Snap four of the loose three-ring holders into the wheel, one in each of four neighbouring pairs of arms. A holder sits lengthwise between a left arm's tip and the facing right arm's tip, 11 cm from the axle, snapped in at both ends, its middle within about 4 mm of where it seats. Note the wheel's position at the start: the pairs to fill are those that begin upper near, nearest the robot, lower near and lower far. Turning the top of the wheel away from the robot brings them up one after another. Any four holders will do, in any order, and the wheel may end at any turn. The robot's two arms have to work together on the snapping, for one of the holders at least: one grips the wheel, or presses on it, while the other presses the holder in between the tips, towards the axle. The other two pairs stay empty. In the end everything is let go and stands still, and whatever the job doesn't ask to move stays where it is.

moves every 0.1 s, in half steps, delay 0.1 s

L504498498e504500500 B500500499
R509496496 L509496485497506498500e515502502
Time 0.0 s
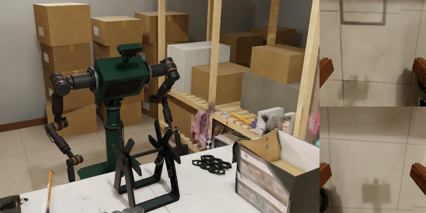C520 R367836708509597479412498452071e321730780 L542833828514597479412502452072e504723904 E500533

R509496496 L523492469491512495500e530502504
R506498497 L534484458487516495500e547502507
R504498498 L546476446483522490500e562502509
L554468432479526488500e577500508
L556460424479530488500e590498505
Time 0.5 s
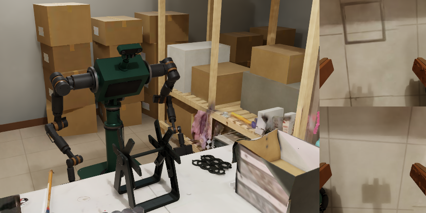C520 R367836708509597479412498452071e321730780 L551828818517593466406504465072e516723906 E500533

L556448417476536486500e603492503
L554438413474540485500e613484502
L550430411475542483500e621476495
L543420412472546484500e627466489
L534412418472548484500e632454485
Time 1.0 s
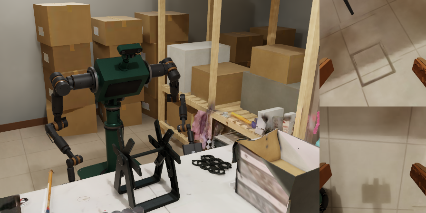C520 R367836708509597479412498452071e321730780 L565811793511578438401513499072e544719906 E500533

L527406427475550483500e633442479
L519402437477552484500e635428473
L513398450479552485500e633412464
L507396465480552486500e626398460
L502398478483552485500e613388455
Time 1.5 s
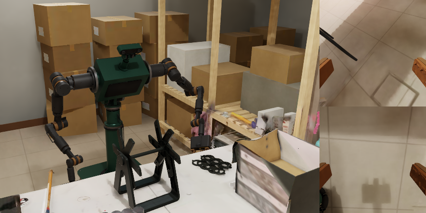C520 R367836708509597479412498452071e321730780 L569786776489561422412529536072e577703900 E500533

L497396489485550486500e604374450
L502396501488550488500e593362446
L504398514492548490500e575356444
L506396522493544489500e556350445
L510400529495538488500e540346445
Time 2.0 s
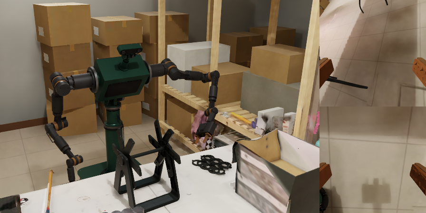C520 R367836708509597479412498452071e321730780 L567757774456552427441545567072e603670887 E500533

L511400532499536490500e524344444
L511398537500532493500e505348447
L512398535500528493500e491352448
L512400535500524493500e477360452
L511400532500520493500e466368455
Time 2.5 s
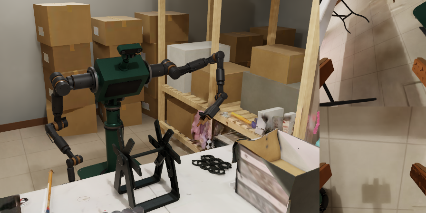C520 R367836708509597479412498452071e321730780 L567725783436553445472551581072e607626871 E500533

L512406530501516494500e457378458
L511410525501514494500e452390460
L508416521501512494500e447402464
L504422516500508496500e446416470
L504430514501506494500e447426476
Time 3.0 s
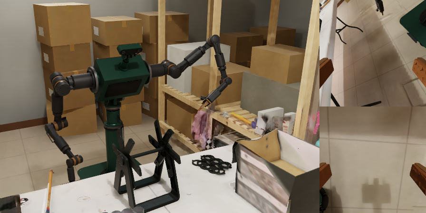C520 R367836708509597479412498452071e321730780 L568700790429555455487552584072e595597861 E500533

L503438511499504495500e449438479
L502448508499502495500e456450481
L502460508e464462486
L504470505499502497500e474474489
L504484500e485486494
